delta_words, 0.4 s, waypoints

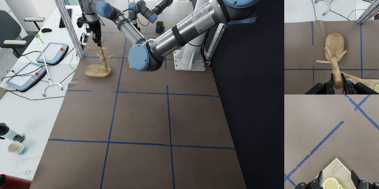R -79 920 1306, 0 100 0, 74 0 68, 75. L -300 682 921, 1 100 -4, 5 4 100, 24. Camera 999, 0 82 58, 100 0 0

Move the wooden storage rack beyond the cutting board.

R left 1 tipaway 0 open 1 L right 28 down 16 away 166 tipaway 2 close 24
